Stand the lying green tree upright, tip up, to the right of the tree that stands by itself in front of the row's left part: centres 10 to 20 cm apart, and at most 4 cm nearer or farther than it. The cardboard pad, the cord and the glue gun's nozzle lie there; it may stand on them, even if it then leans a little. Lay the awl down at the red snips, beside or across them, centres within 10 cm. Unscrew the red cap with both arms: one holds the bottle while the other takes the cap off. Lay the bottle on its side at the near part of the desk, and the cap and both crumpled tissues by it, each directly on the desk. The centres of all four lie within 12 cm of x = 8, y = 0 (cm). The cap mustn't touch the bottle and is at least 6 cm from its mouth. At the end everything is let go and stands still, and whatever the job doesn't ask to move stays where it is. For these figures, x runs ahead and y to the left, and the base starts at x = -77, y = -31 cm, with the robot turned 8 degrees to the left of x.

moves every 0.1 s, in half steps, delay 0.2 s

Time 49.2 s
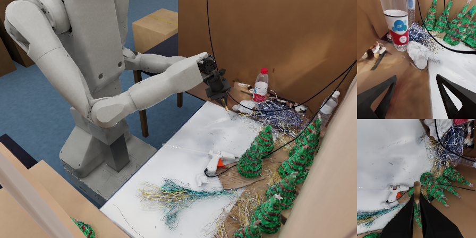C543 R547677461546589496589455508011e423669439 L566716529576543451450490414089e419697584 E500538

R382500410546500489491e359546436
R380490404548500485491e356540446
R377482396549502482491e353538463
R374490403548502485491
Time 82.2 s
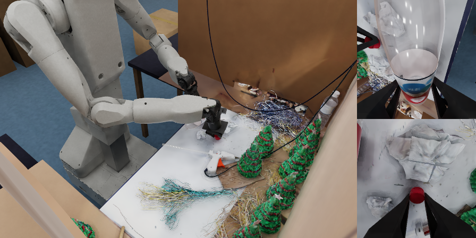C543 R546725460524596515587485454032e424674452 L530722493540590483432542560060e467683602 E500538

hold
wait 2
R500500500501500502514 L500502500500500500523
R500500500501500502512 L500502500500500500523
R500500500500500500512 L500500500500500500521
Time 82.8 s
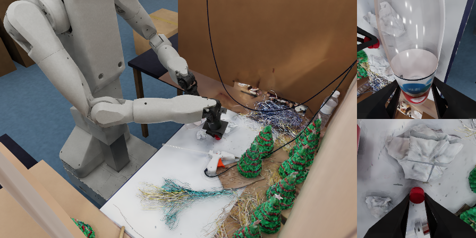C543 R546725459524596514587485453032e424674452 L530722493540590483432542560061e467683602 E500538

L500500500500500500505
hold
hold
hold
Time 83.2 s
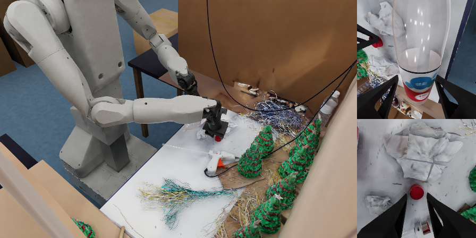C543 R546725459524596514587485453044e425674452 L530722493540590483432542560081e467683602 E500538

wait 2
R496486498 L492482503
R493472497 L485466506
R486444491 L480432507494502499500
R481424484 L485410511492502499500
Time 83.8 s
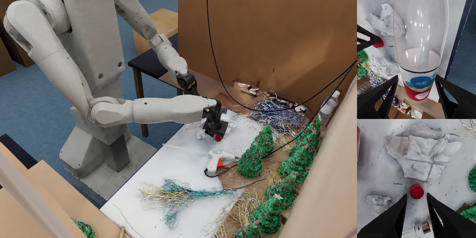C543 R545723459524596515587486453044e424674451 L528720493540590482432542561081e467683603 E500538

R480412480 L510390500477504499500
R482410478e492482444 L532384487464508498500
R487430482e495482449 L537404486469508498500
R490448480 L525432490477506499500
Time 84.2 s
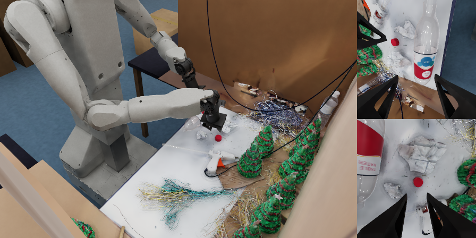C543 R541708457524596515587486453044e422673445 L530699492539586467434551555081e469681607 E500538

R496476488 L507470493488504501500
R495496494 L502490499
R496504501 L499500498
R497504500
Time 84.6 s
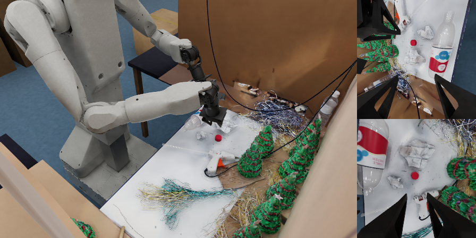C543 R541701455525596514587484453044e422671440 L533690491539582458436557552081e469680608 E500538

hold
hold
hold
hold
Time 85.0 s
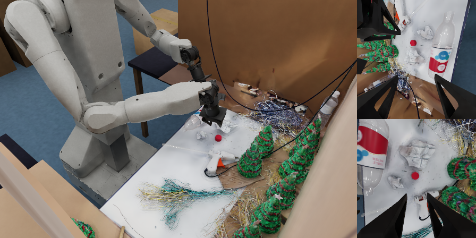C543 R541701455525596514587484453044e422671440 L533691491539582458436557552081e469680608 E500538

hold
hold
hold
hold
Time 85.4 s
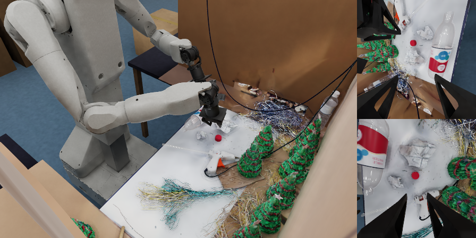C543 R540701455524596514587485453044e422671439 L533691491539582458436557552081e469680608 E500538

hold
hold
hold
hold
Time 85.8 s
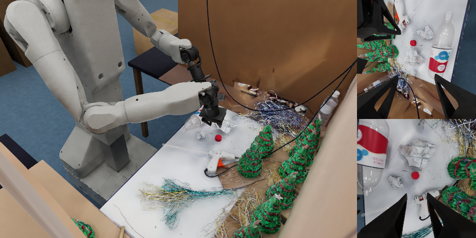C543 R540701455524596514587485453044e422671439 L533691491539582458436557552081e469680608 E500538

done
